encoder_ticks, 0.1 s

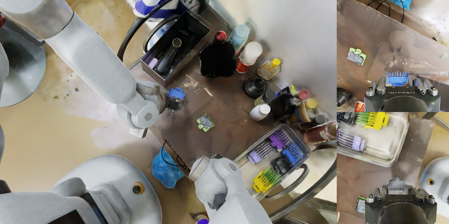R joints -128 -72 70 110 -119 34 25, 413 -70 51, 12 6 -99, -94 -31 -13, 38. L joints 126 63 -59 -121 -7 30 34, 447 165 50, 41 5 -91, -48 86 -17, 50. Camera 306 -6 962, 11 15 -98, 82 -57 0
593,1224,2847,3299,694,2429,2329,38,3476,2763,1375,671,1965,2391,2437,50

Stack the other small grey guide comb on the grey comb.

599,1207,2843,3309,748,2432,2259,26,3469,2719,1395,641,1989,2401,2394,38
